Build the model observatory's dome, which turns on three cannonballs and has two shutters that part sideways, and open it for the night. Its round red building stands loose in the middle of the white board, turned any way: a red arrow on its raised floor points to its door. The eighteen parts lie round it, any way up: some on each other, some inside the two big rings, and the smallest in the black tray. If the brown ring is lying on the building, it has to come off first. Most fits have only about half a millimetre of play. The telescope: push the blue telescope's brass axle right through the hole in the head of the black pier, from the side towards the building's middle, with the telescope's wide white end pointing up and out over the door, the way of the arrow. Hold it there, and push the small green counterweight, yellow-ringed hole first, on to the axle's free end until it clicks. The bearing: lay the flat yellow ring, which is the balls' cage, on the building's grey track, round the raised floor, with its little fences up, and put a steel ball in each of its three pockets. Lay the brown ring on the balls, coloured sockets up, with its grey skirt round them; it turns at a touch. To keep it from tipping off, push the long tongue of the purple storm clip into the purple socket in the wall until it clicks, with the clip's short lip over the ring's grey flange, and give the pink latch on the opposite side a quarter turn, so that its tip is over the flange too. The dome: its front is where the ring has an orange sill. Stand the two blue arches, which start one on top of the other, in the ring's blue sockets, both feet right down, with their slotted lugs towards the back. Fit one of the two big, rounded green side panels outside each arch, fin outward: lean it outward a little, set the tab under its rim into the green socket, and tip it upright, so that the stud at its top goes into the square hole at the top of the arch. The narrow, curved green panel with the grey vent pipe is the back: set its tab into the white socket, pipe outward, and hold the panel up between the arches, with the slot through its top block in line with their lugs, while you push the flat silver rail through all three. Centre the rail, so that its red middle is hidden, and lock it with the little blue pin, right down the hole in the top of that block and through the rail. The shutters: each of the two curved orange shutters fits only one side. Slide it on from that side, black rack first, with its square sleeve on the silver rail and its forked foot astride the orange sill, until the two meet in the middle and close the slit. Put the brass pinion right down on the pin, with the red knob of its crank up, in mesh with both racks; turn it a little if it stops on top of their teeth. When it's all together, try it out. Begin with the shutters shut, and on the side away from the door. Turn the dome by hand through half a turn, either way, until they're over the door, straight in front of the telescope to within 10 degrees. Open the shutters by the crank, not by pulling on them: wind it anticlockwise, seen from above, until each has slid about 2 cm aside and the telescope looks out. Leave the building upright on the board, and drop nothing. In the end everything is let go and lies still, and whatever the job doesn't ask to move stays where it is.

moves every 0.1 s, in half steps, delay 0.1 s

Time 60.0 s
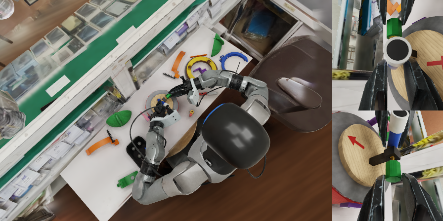C576 R501707317410533472458418539018e585686316 L493708310513543589546577456015e477688223

R493500493
R493500493
R492500491
R490500490
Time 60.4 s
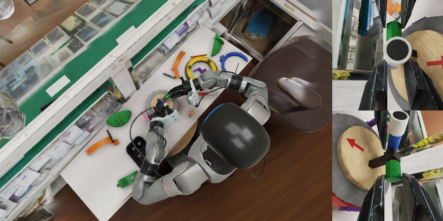C576 R500707316410533473458418539018e585686316 L493708310513543589546577456015e477688223

R493500493
R495500495
R495500495
R495500495
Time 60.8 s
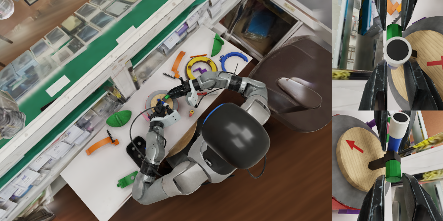C576 R499707316410533473458418539018e584687315 L493708310513543589546577456015e477688223

R495500495
R495500495
R495500495
R495500495
R495500495
R495500495
R495500495
R495500495
R495500495
R497500496500500500514 L500500500500500500514
R498500498500500500509 L500500500500500500509
R500500500500500500506 L500500500500500500506
R503502504
R511498506 L498496492
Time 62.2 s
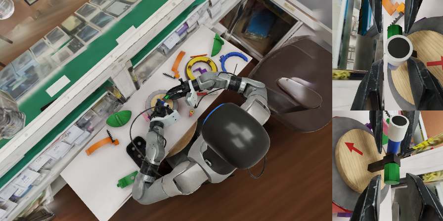C576 R499707315410533473458418539026e584687315 L493708310513543589546577456024e477687223

R522496510 L497492482
R526492509 L498488478
R522490508 L498486480
R518490507 L499486484
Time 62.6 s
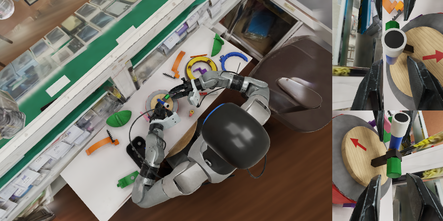C576 R502707316410534473457418539026e586686315 L493707307513543589546577456024e477686220

R516492507 L497488486
R516492507 L498490490
R516492507 L498492490
R516494507 L500492488
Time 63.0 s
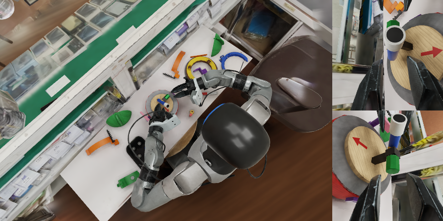C576 R504706317410534473458418539026e588684315 L492705305513543589546577456024e477684218

R513494506 L498492488
R509496504 L499494494
R505496505 L500496498
R503498504
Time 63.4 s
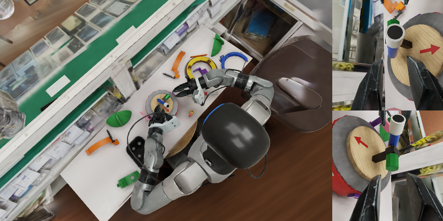C576 R505705317410534473458418539026e589683315 L492705304513543589546577456024e477683216

R503500504
R503500504
R503500504
R503500504
R503500504
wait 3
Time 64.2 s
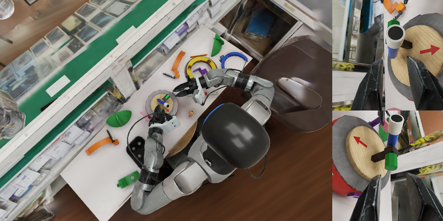C576 R506705318410533473458418539026e590683315 L492704304513543590546577457024e477683216

hold
R512504508504490491512
R521506514511480482512
R533514522520466466507
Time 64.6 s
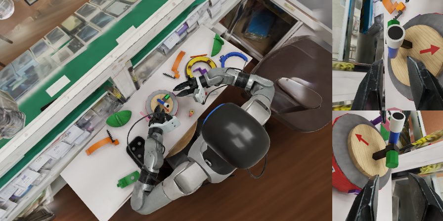C576 R507705319411537471455418536034e589682317 L492704304513543590546577456024e477683216

R541520525524460455500
R551524533529460448500
R560528535530462445500
R567526540534466445500
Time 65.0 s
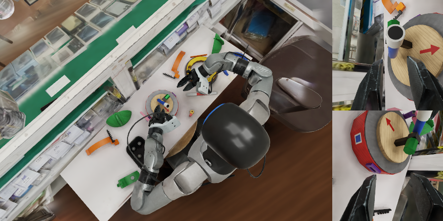C576 R514707324433563461429430509037e584673324 L492704304513543590546577456024e477683216

R573524543538470444500
R582520545542476443500
R587516549544478443500
R586514545545484447500
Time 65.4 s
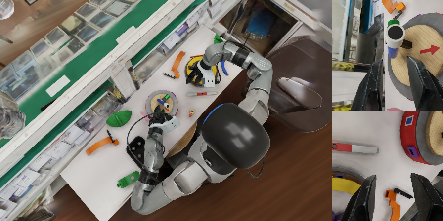C576 R527711332465589470411459481037e582666328 L492704304513543590546577456024e477683216

R579510540542488453500
R570510533538494462500
R561512529532498467500
R543518524526500477500
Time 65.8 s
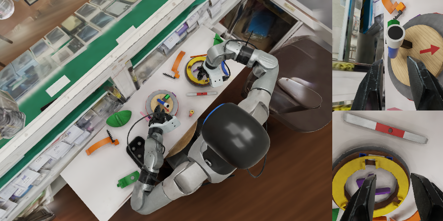C576 R540712338492599490406489468037e584661328 L492704304513543590546577456024e477683216

R528520519519500484500
R515514513513500491500
R508506511507502497500e500490500
R503502507e498488502
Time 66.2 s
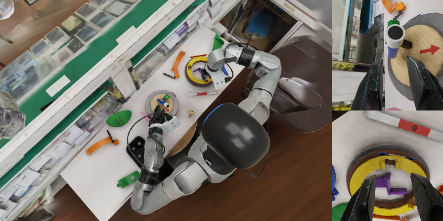C576 R545715339500600499406500467037e586660327 L492704304513543590546577456024e477683216

R503500507
R501500506
R502498510
R500498508
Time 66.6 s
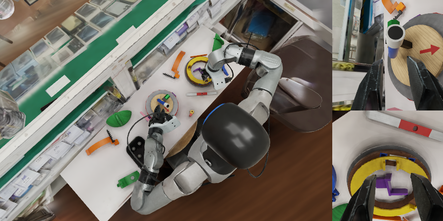C576 R545716339500600499405500467037e586659327 L492704304513543590546577456024e477683216

R501500506
hold
hold
hold
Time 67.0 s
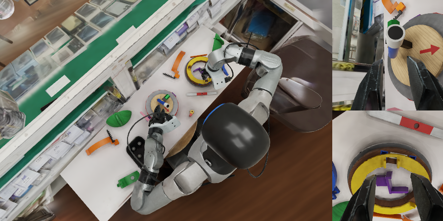C576 R545715340501600501405501467037e585659327 L492704304513543590546577456024e477683216

hold
R500512502
R500524502
R500528502
R502526498
R502522498
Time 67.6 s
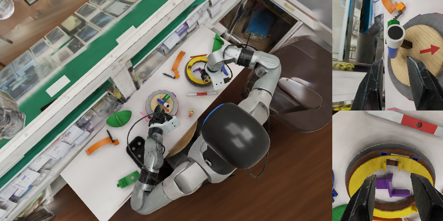C576 R545719341500600501405501468037e585661327 L492704304513543590546577456024e477683216

R502520498
R500514498
R500512498
R501514496
